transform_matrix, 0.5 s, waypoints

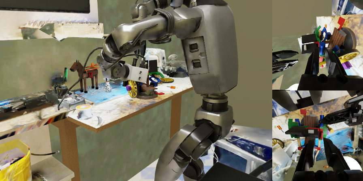R 228 68 179, -8 3 -100, 25 97 1, 19. L 200 95 109, 6 -96 -26, 2 26 -96, 12. Camera -363 749 302, 64 -71 -29, -74 -67 0
right matrix: -0.966 0.247 -0.082 0.228 0.246 0.969 0.028 0.068 0.086 0.007 -0.996 0.179; gripper: 0.019
left matrix: -0.998 0.020 0.057 0.200 -0.050 0.262 -0.964 0.095 -0.035 -0.965 -0.260 0.109; gripper: 0.012

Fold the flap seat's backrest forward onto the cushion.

right matrix: -0.964 0.259 -0.059 0.217 0.257 0.966 0.040 0.060 0.067 0.023 -0.997 0.181; gripper: 0.020
left matrix: -0.998 0.023 0.064 0.199 -0.056 0.260 -0.964 0.095 -0.039 -0.965 -0.258 0.109; gripper: 0.000
